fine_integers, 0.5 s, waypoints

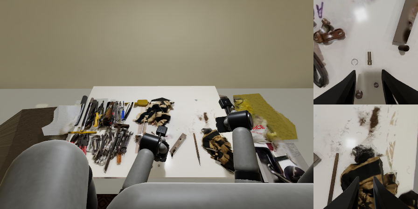R 511 -233 141, 53 8 -84, 14 -99 0, 19. L 410 58 56, 34 -12 -93, -32 -95 0, 35. Base. Camera 64 61 738, 70 1 -71, 1 -100 0
51055,-23264,14121,-29701,-2080,-8687,1851,41042,5840,5551,29868,-4928,5531,3500,0,0,0

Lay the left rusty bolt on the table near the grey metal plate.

51053,-23255,14122,-29706,-2084,-8691,1944,49279,7138,5868,29067,-7039,5967,3614,-7,1,0
